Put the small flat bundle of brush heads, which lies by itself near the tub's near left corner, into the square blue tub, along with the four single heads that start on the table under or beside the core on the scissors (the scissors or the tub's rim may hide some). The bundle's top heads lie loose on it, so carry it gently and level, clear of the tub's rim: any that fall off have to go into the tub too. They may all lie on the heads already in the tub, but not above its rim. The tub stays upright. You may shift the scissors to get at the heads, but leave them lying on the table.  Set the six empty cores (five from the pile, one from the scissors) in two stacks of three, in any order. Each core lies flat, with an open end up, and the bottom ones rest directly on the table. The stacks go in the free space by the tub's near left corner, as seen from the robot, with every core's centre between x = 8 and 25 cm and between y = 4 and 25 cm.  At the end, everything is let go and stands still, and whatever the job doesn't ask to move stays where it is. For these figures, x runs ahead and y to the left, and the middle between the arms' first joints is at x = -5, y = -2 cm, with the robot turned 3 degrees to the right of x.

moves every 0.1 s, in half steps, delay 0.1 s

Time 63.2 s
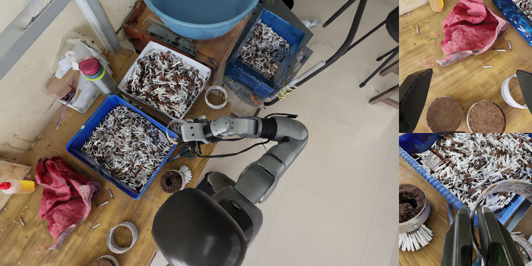C574 R479671286416550480475497597007e561645291 L408649197466563570589498546082e462641162

R468512454496486495494
R463508445498482497494
R450502432502476499494
R469512450499484496494
R477514447501484492494
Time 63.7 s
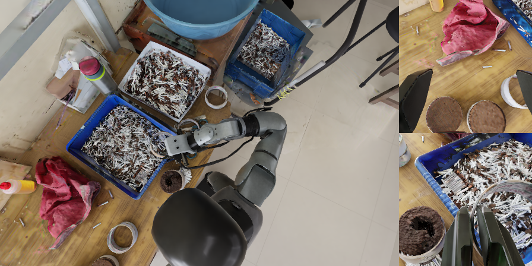C574 R470671275419549468462497592006e548649297 L408649197466563570589498546082e462641162

R474512439504480492494
R464504424505474494494
R480512447505482494494
R484514449505482491494
R479510440507480492494
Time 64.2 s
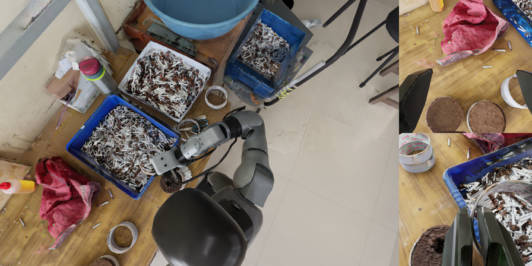C574 R465671264425552459450497586006e535652299 L408649197466563570589498546082e462641162

R472506421507474492494
R484512447507482492494
R484512449508482491494
R479508443510478493494
R472504421508472494494
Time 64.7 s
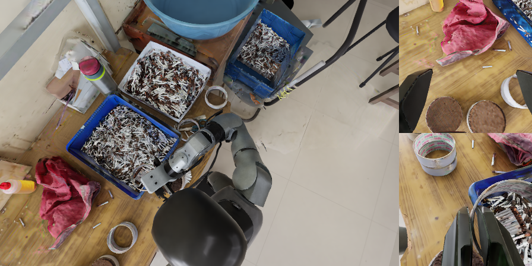C574 R460672248436556447435497576006e519653297 L408649197466563570589498546082e462641162

R481508449508482494494
R479508450509482496494
R475506444510480497494
R470502425510474497494
R476504453510484497494
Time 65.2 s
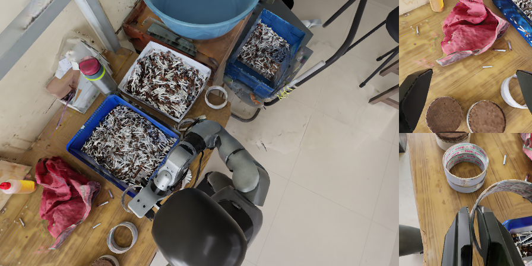C574 R457673235448560439423499564006e506652291 L408649197466563570589498546082e462641162

R476506453510484497494
R473504442510480497494
R469502423512472499494
R472502451510482500494
R471506452510484500494
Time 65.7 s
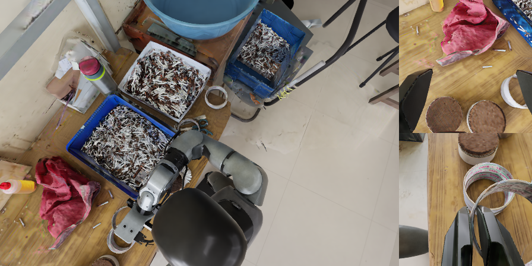C574 R452673220463565434413501549006e493647280 L408649197466563570589498546082e462641162

R471506442509480498494
R467506427508476501494
R467528447508484501494
R469548463508494504494
R477548483506498505494
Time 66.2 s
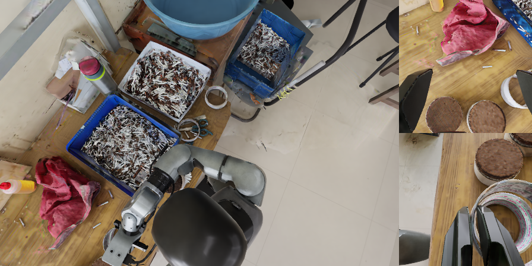C574 R448677208473568431408503539006e487643271 L408649197466563570589498546082e462641162

R485540494506498508494
R491524502506498508494
R494514499505498506494
R495506496505498506494
R496504498505498506494
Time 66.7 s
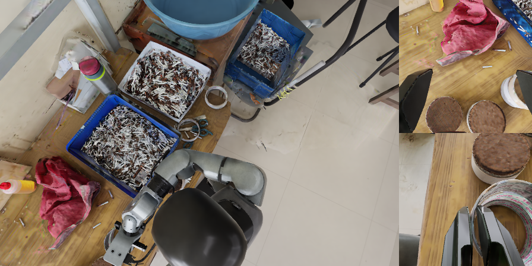C574 R446683207473567431408502539006e488646268 L408649197466563570589498546082e462641162

R497504500506498505516
R499504498505498504516
R497502500505498504512
R496498498505498504500
R496498498505498504500
